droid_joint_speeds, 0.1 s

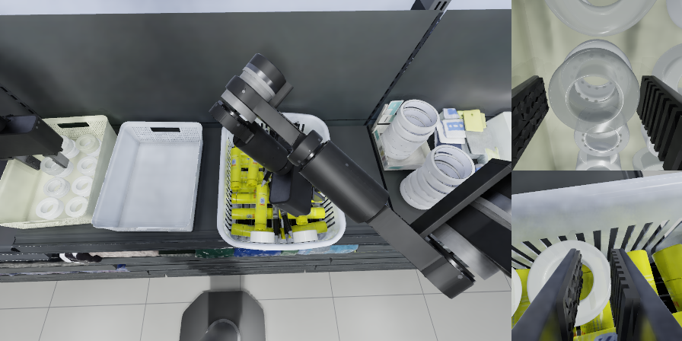R joints -48 81 40 -83 8 136 133, 443 -325 65, -10 -63 -77, -99 17 -1, 17. L joints -125 -76 144 -93 -36 102 -59, 538 294 48, -1 1 -100, 8 -100 -1, 55. Camera 256 -177 554, 45 -3 -89, -3 -100 2

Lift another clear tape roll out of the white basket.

[0.00, 0.00, 0.00, 0.00, -0.01, 0.00, 0.00, 0.96, 0.00, 0.00, 0.00, -0.01, 0.00, 0.00, 0.00, 0.21]
